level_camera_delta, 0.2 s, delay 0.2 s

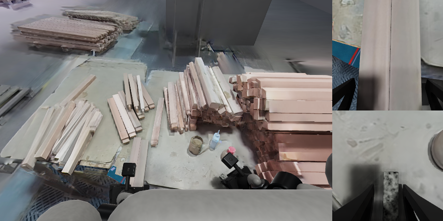R 247 661 261, -32 85 42, 78 -1 62, 36. L -121 656 223, 1 82 57, 100 0 -2, 88. Base. Camera 681, 0 71 70, 100 -1 0

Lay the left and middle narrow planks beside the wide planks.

R495487495499499502499 L501502494495500500501 B500500500
